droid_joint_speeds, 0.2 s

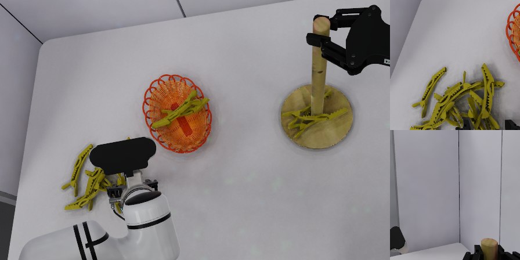R joints 35 112 -62 -52 -82 -79 88, 467 -46 322, 39 91 -9, 92 -40 0, 22. L joints -34 -97 150 88 163 86 -265, 331 309 37, 34 41 -84, 20 -91 -37, 57. Camera 144 -12 863, 33 22 -92, 2 -97 -22

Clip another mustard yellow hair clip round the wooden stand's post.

[0.00, 0.00, 0.00, 0.00, 0.00, 0.00, 0.00, 1.00, 0.00, 0.00, 0.01, -0.09, 0.00, -0.08, 0.01, 0.73]
